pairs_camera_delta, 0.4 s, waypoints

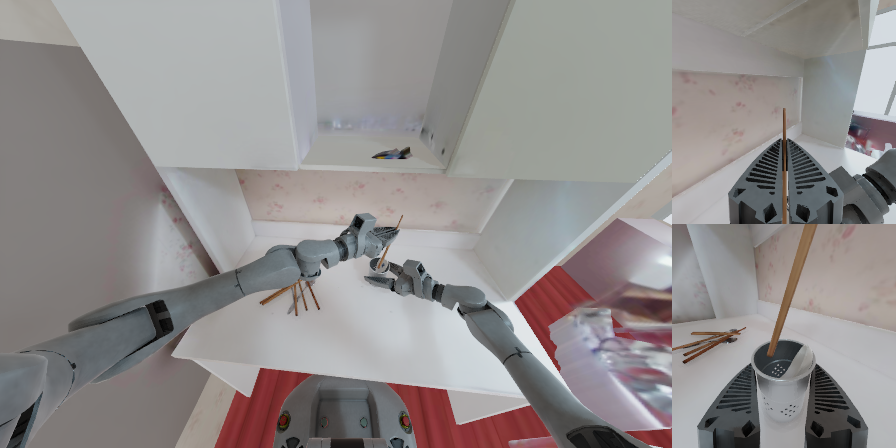R 162 193 784, -67 -10 73, 68 -47 56, 101. L 204 26 650, 80 -18 57, 57 51 -65, 5. Base. Camera 699, -1 -78 -63

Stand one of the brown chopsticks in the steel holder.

R: position x=+0 y=+0 z=+0 rotation rx=-0.1 ry=+0.0 rz=+0.0 grip=-5 | L: position x=-2 y=+30 z=+22 rotation rx=-0.3 ry=+0.1 rz=-0.4 grip=-4
